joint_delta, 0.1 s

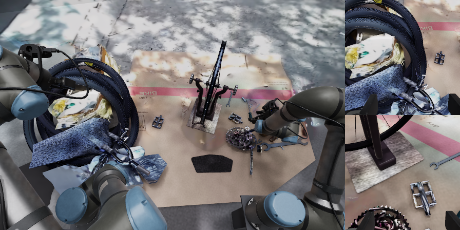R joints -104 -141 -113 9 124 -47, 605 -515 236, 48 46 -75, 65 -76 -4, 87. L joints -45 -53 -110 -86 71 40, 373 441 766, 48 -1 -88, 0 -100 2, 88. Camera -101 22 1313, 55 0 -84, 1 -100 0

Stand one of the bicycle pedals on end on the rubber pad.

R485382604501539438500
